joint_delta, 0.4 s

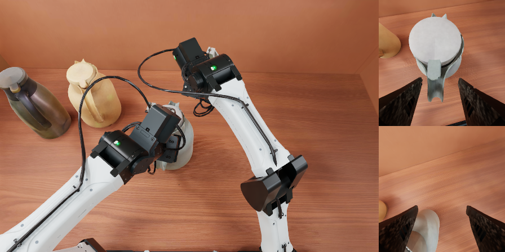R joints 32 123 138 -82 27 47, 442 -69 269, 53 -21 -82, -36 -93 1, 93. L joints -39 80 77 -55 -13 -21, 294 66 240, 55 -14 -82, -24 -97 1, 64. Camera 0 7 840, 50 -2 -87, 0 -100 2

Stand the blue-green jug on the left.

R500500500499500500501 L522526439574514525501
